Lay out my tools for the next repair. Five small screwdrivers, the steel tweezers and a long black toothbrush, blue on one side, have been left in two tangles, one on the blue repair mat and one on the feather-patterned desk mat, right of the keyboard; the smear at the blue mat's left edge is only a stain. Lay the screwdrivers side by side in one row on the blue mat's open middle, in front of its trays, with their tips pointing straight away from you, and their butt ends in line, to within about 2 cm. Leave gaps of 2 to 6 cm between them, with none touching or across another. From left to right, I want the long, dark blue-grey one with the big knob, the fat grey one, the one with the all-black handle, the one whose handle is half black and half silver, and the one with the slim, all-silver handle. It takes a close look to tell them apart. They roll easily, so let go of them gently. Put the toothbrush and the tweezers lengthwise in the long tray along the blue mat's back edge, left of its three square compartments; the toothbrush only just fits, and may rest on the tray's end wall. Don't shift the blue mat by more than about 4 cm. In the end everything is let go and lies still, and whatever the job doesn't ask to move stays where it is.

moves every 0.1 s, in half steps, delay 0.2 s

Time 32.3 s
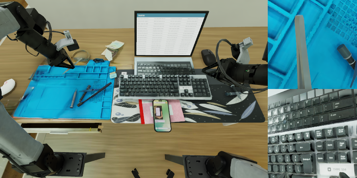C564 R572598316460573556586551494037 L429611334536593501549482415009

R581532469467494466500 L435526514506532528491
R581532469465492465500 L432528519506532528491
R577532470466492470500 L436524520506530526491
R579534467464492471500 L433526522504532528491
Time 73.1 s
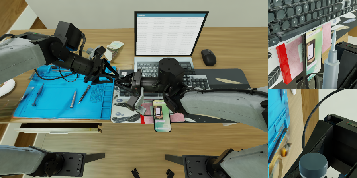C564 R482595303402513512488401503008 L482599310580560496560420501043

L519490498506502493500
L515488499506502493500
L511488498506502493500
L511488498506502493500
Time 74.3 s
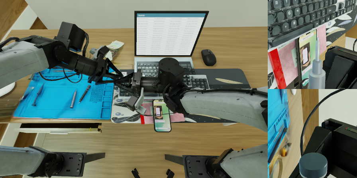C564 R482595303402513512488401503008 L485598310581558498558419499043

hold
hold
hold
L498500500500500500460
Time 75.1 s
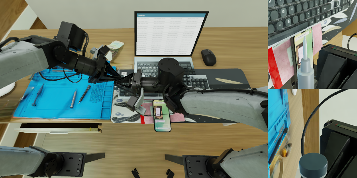C564 R482596303402513512487401503008 L485597310583556497556417498009

L498504500500498502492
hold
L498504502
L498504502
L498504502
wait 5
R500500500500500500531
R500500500500500500531
R500500500500500500522
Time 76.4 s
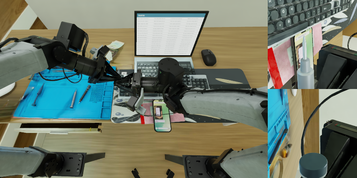C564 R482596303402513512487401503012 L485597309582557497557418499009

L502496500
L504494499
L504494499
L502494498
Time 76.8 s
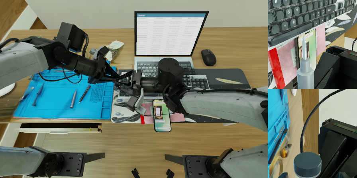C564 R482595303402513512488401503037 L485598310581558498558419500009

L502494500
R516498500 L490486500
R531498497 L477478501
R559496493498502498500 L451468499502502502492
R583496486495504497500 L432458503503502505492
R593496480493502496500 L422454499505504507492
R586504481487508493500 L418482490502506517492
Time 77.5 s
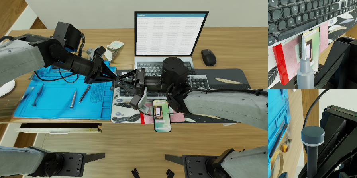C564 R487595304402513515488401503037 L480597310580559498559420501009

R582516482480512489500 L418510481500508527492
R576522482474516488500 L419532479498506534492
R571526487470520487500 L416544483499506539492
R568532489468522487500 L414550489500504543492
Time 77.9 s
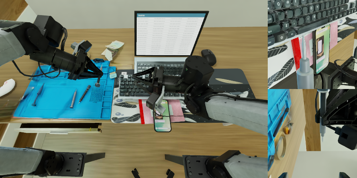C564 R501591305404514523487401507037 L468594310576565499565424500009

R561538491466524486500 L418548491501504541492
R565540494464526488500 L416552491498504543492
R566542497462530487500 L410556490498504545492
R564542496462528487500 L412556488496504542492
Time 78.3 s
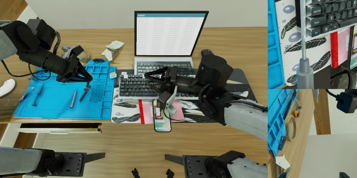C564 R511590305407520532485402516037 L456600310563578500578437499009

R565540494461530489500 L411560486494502544492
R567542493460530489500 L409562483494502546492
R565540492461530489500 L413560484494502544492
R565538492461530489500 L409560487496502544492
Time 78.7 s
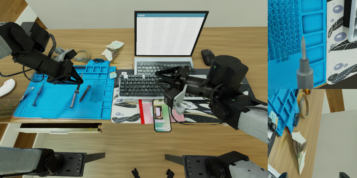C564 R521592307414528543484406529037 L444606309547588501588453498009

R565534494461530491500 L406558491498502545492
R563528496465528492500 L409554494498502545492
R564522498467530492500 L409554496498502545492
R565522494467530492500 L406556497500502545492
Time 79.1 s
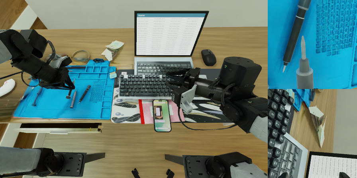C564 R531595308423538551486412544037 L433614307530596499596470499009

R563520494466528494500 L409558496498502543492
R569520493464532494500 L421570496498502536492
R576522493461534493500 L436582500497502532492
R560520489466528494500 L454572502497502524492
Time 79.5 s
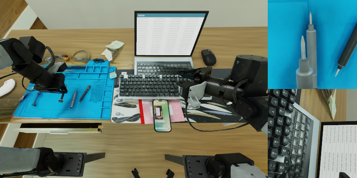C564 R541596309433547558491418556037 L421621306512599500599488498009

R564522488466530494500 L469560503498502516492
R571526487462534495500 L476546507502500511492
R588524491458540495500 L481542504500500508492
R592526492456542494500 L484544498496500507492
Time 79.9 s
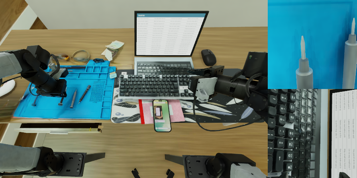C564 R552596311445556561498425567037 L416630306503600500600497497009

R591532488452542495500 L486534497495500505492
R590536482451542497500 L487524495495500505492
R560532479461530499500 L487516495495500505492
R559532477461530499500 L488516491495500505492
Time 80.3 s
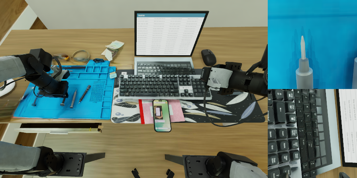C564 R567597313461568562512436576037 L416634307502600501600498497009

R565530478459532499500 L488516489493500505492
R553524481467526501500 L488516489493498505492
R560526479465530500500 L490514490493498505492
R563530475463532500500 L494508492
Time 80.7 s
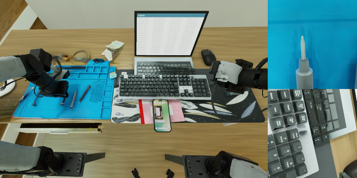C564 R579599313473577557523447582037 L416635308502600502600498497009

R552526479467526501500 L497504495
R558528478465528500500
R564530473461532501500
R553526475467528503500
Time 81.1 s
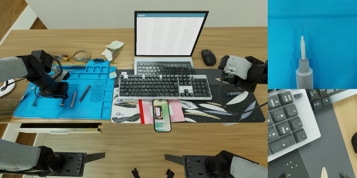C564 R589601314482584551534457583037 L414636307500600499600500497009

R557528474465530502500
R560530471463532502500
R551526473467526503500
R558530470465528502500
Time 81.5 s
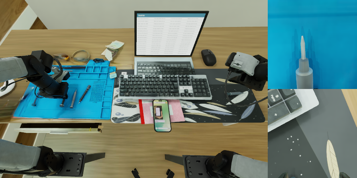C564 R599603314490590542546466582037 L414636306500600499600500497009

R561532469460530503500
R550526470466526505500
R554530469462528504500
R552528463462528506500
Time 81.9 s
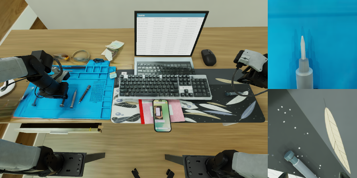C564 R611605314497595532557475578037 L414636306500600499600500497009

R546526468464526506500
R541528464466524507500
R529524462468520507500
R525520465470518507500
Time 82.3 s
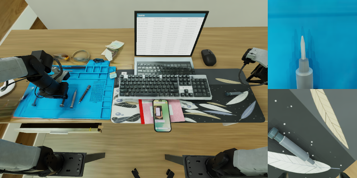C564 R621607315502598521567483572037 L414636306500600499600500497009

R518520465472516508500
R510520463473514508500
R504518464477512509500
R504516466477510509500
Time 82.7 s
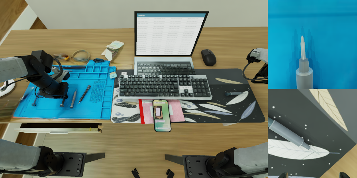C564 R628609314504599513573488568037 L414636306500600499600500497009

R503516470479510510500
R505516470479508510500
R501518469479508510500
R495516468481526510500
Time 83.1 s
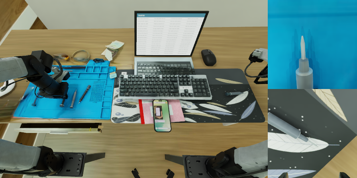C564 R631609314505600508576491565037 L414636306500600499600500497009

R491514469485546513500
R486512470489582514500
R488512473491610514500
R487514475491630514500
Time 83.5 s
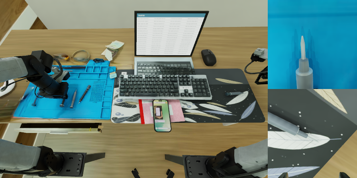C564 R632610313505600506584493554037 L414636306500600499600500497009

R487514475492642517500
R487512475492646517500
R487512476493650515500
R487512476493650515500
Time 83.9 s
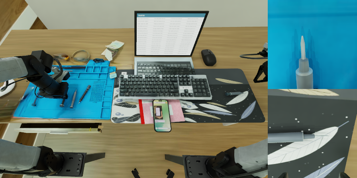C564 R632610312504600505600496498037 L414636306500600499600500497009

R486512478494652515500
R486512478494652515500
R486512478494652515500
R486512478495630513500
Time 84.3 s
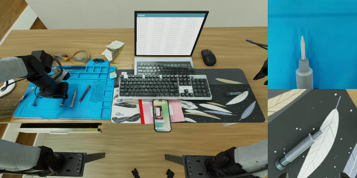C564 R632610312504600506574501433037 L414636306500600499600500497009

R486512478493610513500
R486512478491572512500
R486512478491544510500
R486512478490522510500
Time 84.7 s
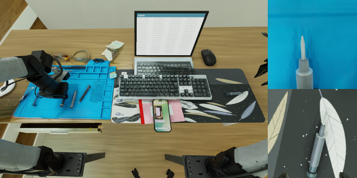C564 R632610312504600506523505403037 L414636306500600499600500497009

R486512478490512510500
R486512478490506510500
R486512478490504510500
R490512481490502508500
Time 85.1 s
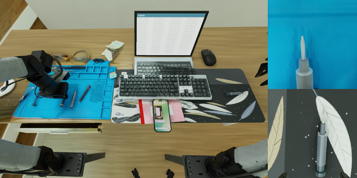C564 R631610312504600506510505401037 L414636306500600499600500497009

R493508486492502506500
R494504492
R497500497
hold
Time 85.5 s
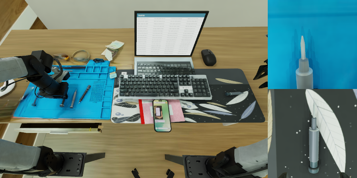C564 R630612309500600501508501400037 L414636306500600499600500497009

hold
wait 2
L500500500500502500515
L500500500500500500515
L500500500500500500513
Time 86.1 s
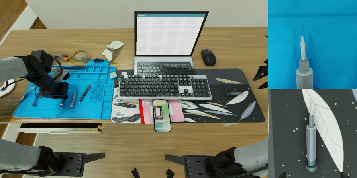C564 R630612309500600501508501400037 L414636306500600499600500497009

hold
hold
hold
hold
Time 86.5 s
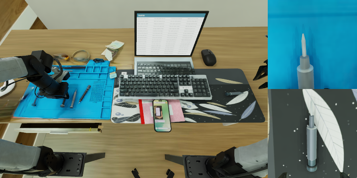C564 R630612309500600501508501400037 L414636306500600499600500497023

hold
L500490500
L500480500
L500458502
L501438504
L523408517506512501500
L546386523508520502500
L568396524506530499500
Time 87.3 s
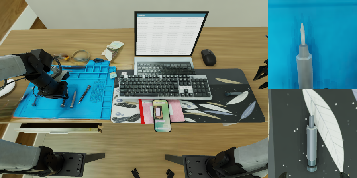C564 R630612309500600501508501400037 L414633306500600497600500497023

L580418516502534498500
L572442506498530500500
L563454504498528500500
L552460508498524500500
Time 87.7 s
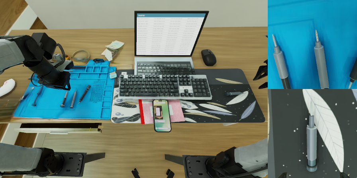C564 R630612309500600501508501400037 L424620311499600501599501483023

L543468510498520500500
L537474510498518500500
L531478507500516500500
L525480506500514498500
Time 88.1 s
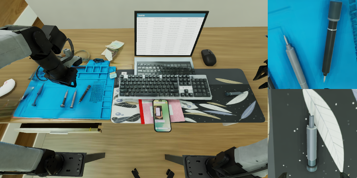C564 R630612309500600501508501400037 L432615312499600500596501472023

L517482506502510498500
L517482508502508498500
L521482509502510498500
L524482512502510498500
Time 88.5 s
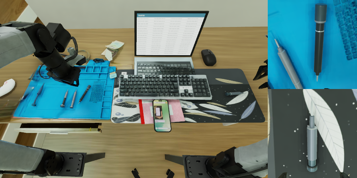C564 R630612309500600501508501400037 L435614313499600499595501467023

L524482512502512498500
L519484508502510498500
L513486507502508498500
L509486506
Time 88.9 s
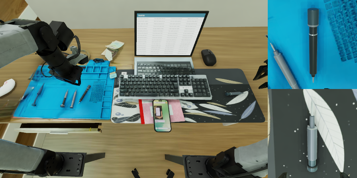C564 R630612309500600501508501400037 L437613313499600500593501464023

L509486506
L508486508
L508488508
L507490506
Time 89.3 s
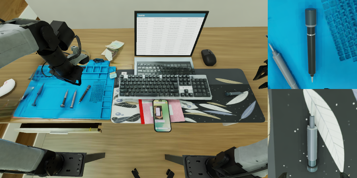C564 R630612309500600501508501400037 L438612313499600499593501463023

L504496501
hold
hold
hold
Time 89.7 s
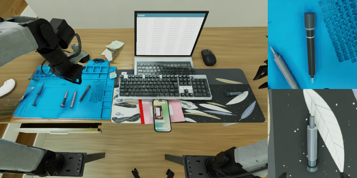C564 R630612309500600501508501400037 L438611314499600501592501462023

hold
L502512500498498500509
L500526498498498500509
L499556494498498500505
L497582487
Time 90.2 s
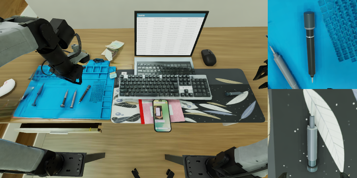C564 R630612309500600501508501400037 L439611314499600500592501461029

L496588489496498501500
L498578500
L500566510
L500558508
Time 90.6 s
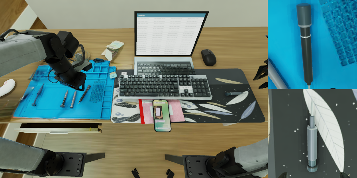C564 R630612309500600501508501400037 L438622311498600496592500461031

L499550506
L499542504
L498536502
L498534500
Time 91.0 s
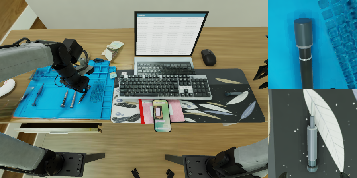C564 R630612309500600501508501400037 L438629312498600497592500461031

L498530498
L497530495
L497530493
L496532491
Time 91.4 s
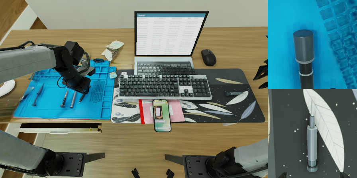C564 R630612309500600501508501400037 L438632313499600498592501461031

L496526491
L497520493
L497516493
L498514491
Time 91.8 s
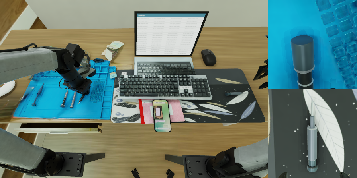C564 R630612309500600501508501400037 L438634313499600499592501461031

L496514491
L496514489
L496512491
L497508495
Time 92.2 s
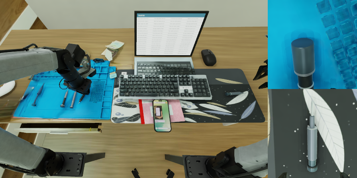C564 R630612309500600501508501400037 L438635313499600499592501461031

hold
hold
hold
hold
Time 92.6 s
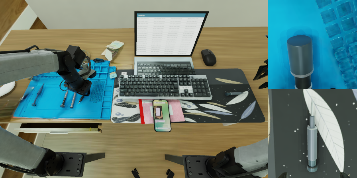C564 R630612309500600501508501400037 L438636312499600498592500461031

hold
L500500500500500500468
L500500500500500500468
L500500500500500500488
L500500498500500500491
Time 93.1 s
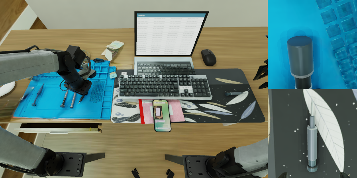C564 R630612309500600501508501400037 L438636312499600498592501461011

L500500500500500500491
L500500500500500500491
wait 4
L500482500
L500468500
L499446506500514500491
L499424512502528498491
L498424516505542497491
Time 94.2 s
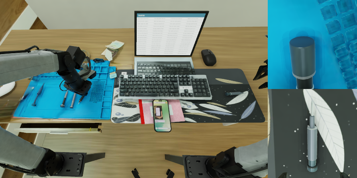C564 R630612309500600501508501400037 L438636311498600497592500461009

L495436511505552497491
L493452505502558498491
L492460506502560498491
L493464513504560499491
